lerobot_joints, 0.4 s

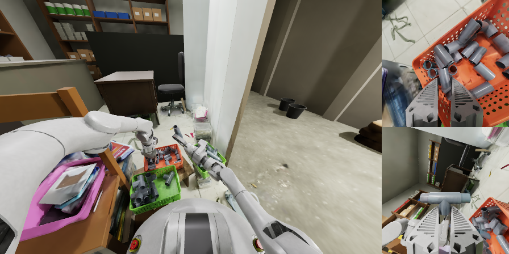R joints -43 -5 -19 -79 73 -21 21, 631 120 285, 70 71 9, 31 -18 -93, 35. L joints -33 23 130 -41 -112 49 5, 624 336 57, 20 15 -97, -26 -94 -20, 42. Base. Camera 40 23 759, 84 0 -55, 0 -100 0
{"right_j1.pos": -42.5, "right_j2.pos": -4.8, "right_j3.pos": -19.5, "right_j4.pos": -78.6, "right_j5.pos": 72.6, "right_j6.pos": -21.5, "right_j7.pos": 21.0, "right_grip.pos": 29, "left_j1.pos": -32.9, "left_j2.pos": 22.8, "left_j3.pos": 129.8, "left_j4.pos": -40.9, "left_j5.pos": -112.2, "left_j6.pos": 49.4, "left_j7.pos": 4.6, "left_grip.pos": 35, "forward.pos": 0.0, "left.pos": 0.0, "turn_left.pos": 0.0}

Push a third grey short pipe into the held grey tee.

{"right_j1.pos": -42.5, "right_j2.pos": -4.8, "right_j3.pos": -19.5, "right_j4.pos": -78.6, "right_j5.pos": 72.6, "right_j6.pos": -21.5, "right_j7.pos": 21.0, "right_grip.pos": 0, "left_j1.pos": -32.8, "left_j2.pos": 22.9, "left_j3.pos": 129.6, "left_j4.pos": -40.9, "left_j5.pos": -111.9, "left_j6.pos": 49.4, "left_j7.pos": 4.7, "left_grip.pos": 33, "forward.pos": 0.0, "left.pos": 0.0, "turn_left.pos": 0.0}
